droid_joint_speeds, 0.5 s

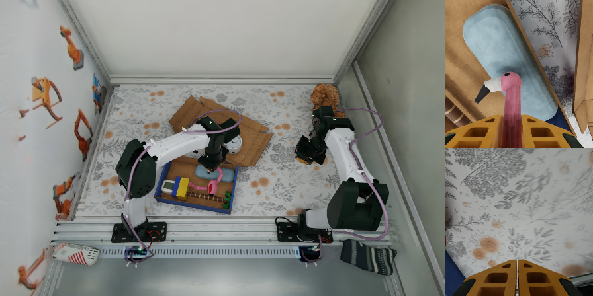R joints -2 78 65 -72 -9 27, 239 -296 142, 9 15 -98, -49 -85 -18, 0. L joints -52 111 91 -71 0 -101, 230 27 99, -1 -2 -100, 78 -63 0, 13. Camera -179 -1 946, 50 0 -87, 0 -100 0

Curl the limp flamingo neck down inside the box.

[0.00, 0.00, 0.00, 0.00, 0.00, 0.00, 1.00, -0.07, 0.11, -0.04, 0.16, 0.00, -0.34, 0.90]
